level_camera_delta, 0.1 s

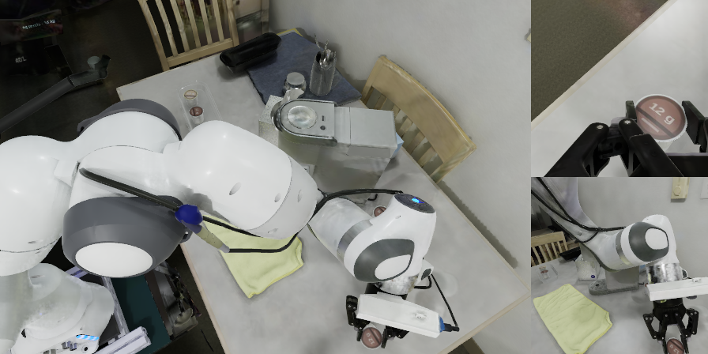R 230 807 79, -7 84 -53, -96 9 26, 47. Camera 888, 0 86 52, 100 0 0

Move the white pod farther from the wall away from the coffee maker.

R508504491478481507460
